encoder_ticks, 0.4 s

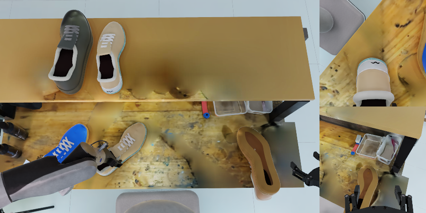R joints -68 43 108 -123 53 59 67, 249 -433 274, 75 30 -58, 37 -93 0, 69. L joints -128 60 130 -132 54 -52 -29, 307 162 66, 18 -19 -96, 73 68 0, 69. Camera 151 -7 1118, 31 -1 -95, -1 -100 0
1278,2533,3278,644,2653,2718,2812,69,593,2736,3528,550,2660,1452,1715,69

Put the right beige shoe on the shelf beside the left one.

1278,2533,3278,644,2653,2718,2812,69,605,2732,3531,555,2669,1457,1721,29
